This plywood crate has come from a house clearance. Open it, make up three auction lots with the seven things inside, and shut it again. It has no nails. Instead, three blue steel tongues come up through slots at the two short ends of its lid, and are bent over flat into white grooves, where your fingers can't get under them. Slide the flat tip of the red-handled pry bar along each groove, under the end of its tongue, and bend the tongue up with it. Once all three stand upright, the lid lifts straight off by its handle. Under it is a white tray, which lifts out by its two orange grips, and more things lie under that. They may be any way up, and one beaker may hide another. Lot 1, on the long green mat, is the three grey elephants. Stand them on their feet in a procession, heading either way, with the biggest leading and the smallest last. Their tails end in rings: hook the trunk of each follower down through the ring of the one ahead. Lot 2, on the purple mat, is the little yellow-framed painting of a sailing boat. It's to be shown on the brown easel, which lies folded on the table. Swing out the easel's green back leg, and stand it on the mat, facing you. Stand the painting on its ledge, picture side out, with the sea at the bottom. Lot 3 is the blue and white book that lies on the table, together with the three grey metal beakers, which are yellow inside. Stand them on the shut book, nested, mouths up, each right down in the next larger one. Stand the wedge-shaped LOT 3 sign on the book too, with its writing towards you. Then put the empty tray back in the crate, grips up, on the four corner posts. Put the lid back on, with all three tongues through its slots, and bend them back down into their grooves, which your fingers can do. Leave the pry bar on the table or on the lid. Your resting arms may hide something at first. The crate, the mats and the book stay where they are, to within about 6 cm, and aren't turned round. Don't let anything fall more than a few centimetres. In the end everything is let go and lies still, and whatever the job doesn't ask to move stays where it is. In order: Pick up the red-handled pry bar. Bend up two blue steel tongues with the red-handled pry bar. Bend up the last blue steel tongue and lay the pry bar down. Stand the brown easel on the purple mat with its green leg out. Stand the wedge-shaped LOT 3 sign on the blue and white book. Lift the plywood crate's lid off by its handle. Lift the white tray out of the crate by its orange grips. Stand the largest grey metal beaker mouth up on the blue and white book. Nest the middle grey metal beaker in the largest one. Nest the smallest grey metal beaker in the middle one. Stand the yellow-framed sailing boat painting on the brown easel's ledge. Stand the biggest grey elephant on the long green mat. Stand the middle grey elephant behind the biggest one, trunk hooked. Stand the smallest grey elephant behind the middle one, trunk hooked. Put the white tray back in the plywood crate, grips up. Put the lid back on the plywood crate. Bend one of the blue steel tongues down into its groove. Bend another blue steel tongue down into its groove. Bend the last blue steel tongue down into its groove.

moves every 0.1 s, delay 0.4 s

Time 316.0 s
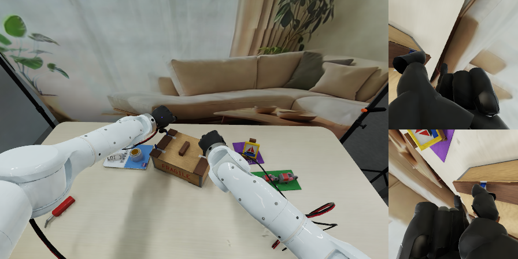C544 R521638368498596529506529405039e577608259 L469639406512593534537464586039e424572295

R490504503 L512504494
R492504502 L510504495
R494505501 L507505496
R495507500 L506507497
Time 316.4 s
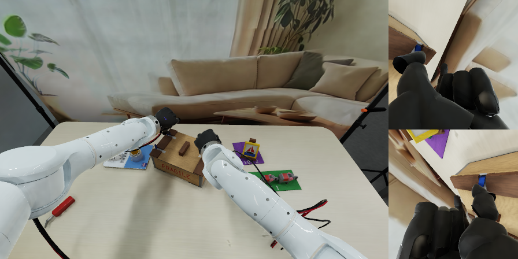C544 R517638370499596529506529404039e573608262 L473640403512593534537464586039e424572295

R496508499 L504508498
R498508498 L502508498
R498506498 L500505499
R499504498 L500505498
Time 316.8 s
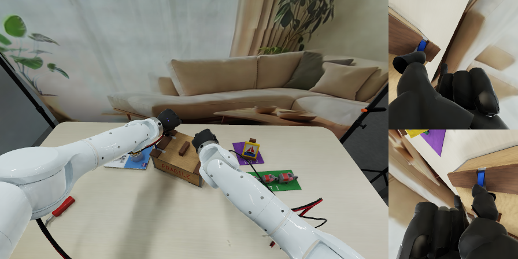C544 R515640371498596529506529405039e571608263 L476641402512593534537464586039e425573295

R499503498 L499505498
R499503498 L499504498
R499503498 L499504498
R499503498 L500505498
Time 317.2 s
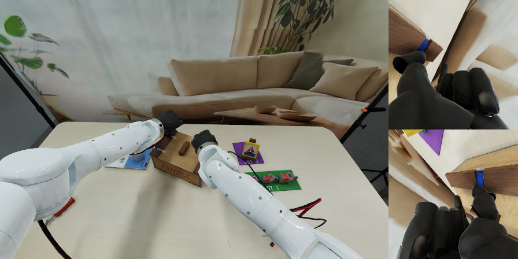C544 R514641372498596530506530405039e571608263 L477642402513593534537464585039e426574295

R499503498 L500505498
R499503498 L499505498
R499502499 L499505497
L499504497
L499505498
L500505498
L500504498
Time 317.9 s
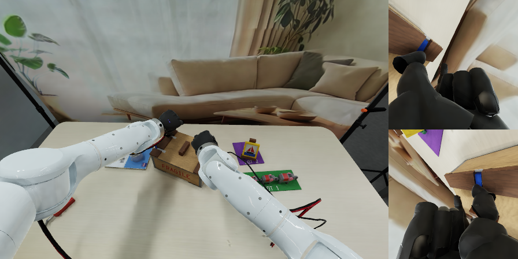C544 R514642371498596529506529405039e571608263 L477642402513593534537463585039e426574295

L500504498
L500504497
L495490497
R500501500 L490476496
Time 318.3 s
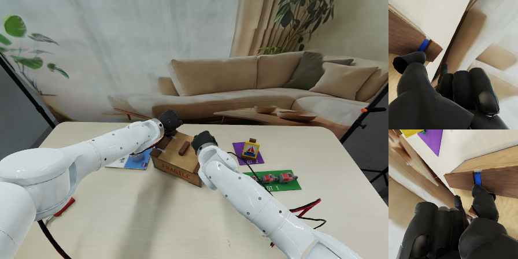C544 R514642371498596529506529404039e571608263 L477642402513593534537463585039e425573295

L494476500
L491485491
R500502500 L482493480
L474493479
L481492479
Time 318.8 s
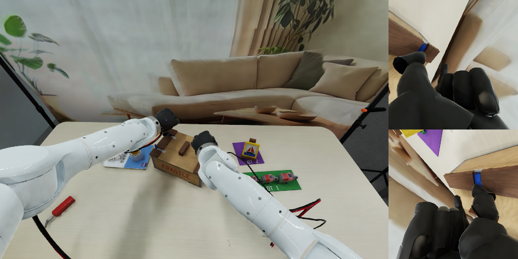C544 R514642371498596529506529404039e571608263 L473636402511594533537465586039e418570293

L484493480500501499500
L485495484
L488495488
L492495491
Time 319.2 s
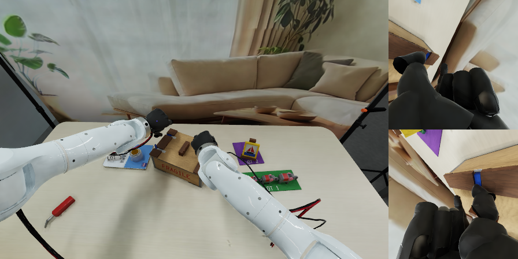C544 R514642371498596529506529405039e571608263 L464635393512594533537465586039e407567289

L497500494
L501504496
L502507496
L501506497
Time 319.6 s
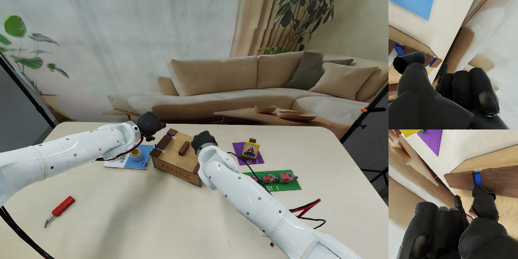C544 R514642371498596529506529405039e571608263 L457634388512594533537465586039e400565285

L501505498e502498502
L501505498e502498502
L500504499
hold
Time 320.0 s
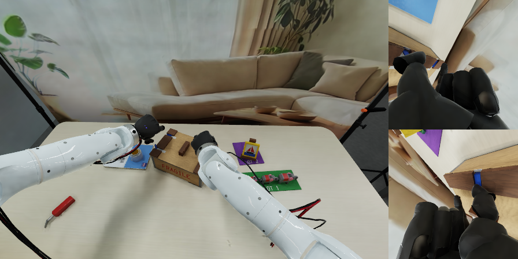C544 R514642371498596529506529405039e571608263 L457636386512594533537465586039e399565284

hold
L501498501
L501498501
hold
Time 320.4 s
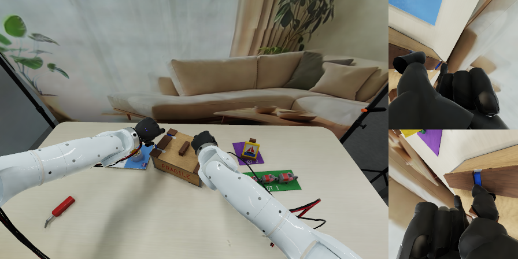C544 R514642371498596529506529405039e571608263 L457639385512594533537465586039e400565284

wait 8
L506502498
L512504496
L515505493
L514504492500500499500
L510503494
